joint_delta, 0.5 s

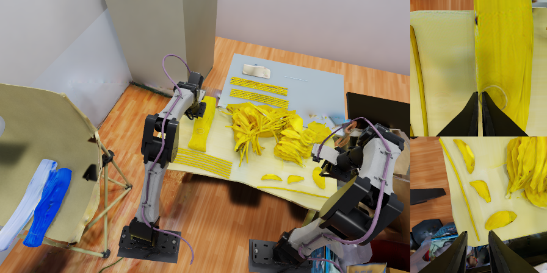R joints -33 98 83 -79 -14 -102, 266 -357 168, 8 23 -97, 93 -37 -2, 24. L joints -10 139 120 -54 1 0, 532 131 67, 29 -7 -96, -18 -98 2, 4. Camera -84 42 919, 51 3 -86, 10 -100 2

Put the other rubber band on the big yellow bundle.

R500500500500500500501 L475545561501479458496
